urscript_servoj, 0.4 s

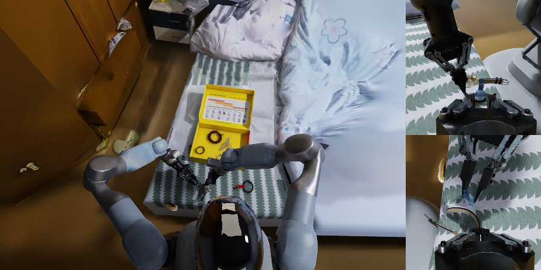R joints 37 72 -104 95 83 -23 -18, 362 58 41, -15 41 -90, 98 -3 -17, 3. L joints -26 -45 94 -78 -51 -22 66, 356 111 83, -44 -64 -63, -87 49 11, 20. Camera -14 37 1267, 50 3 -87, 2 -100 -2
servoj([0.6430, 1.2586, -1.8211, 1.6518, 1.4428, -0.3942, -0.3152]) # right
rq_move(247) # right
servoj([-0.4485, -0.7906, 1.6390, -1.3574, -0.8960, -0.3823, 1.1453]) # left
rq_move(204) # left

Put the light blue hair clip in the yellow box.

servoj([0.6445, 1.2575, -1.8213, 1.6528, 1.4428, -0.3951, -0.3153]) # right
rq_move(255) # right
servoj([-0.4601, -0.7819, 1.6346, -1.3463, -0.9061, -0.3893, 1.1723]) # left
rq_move(255) # left
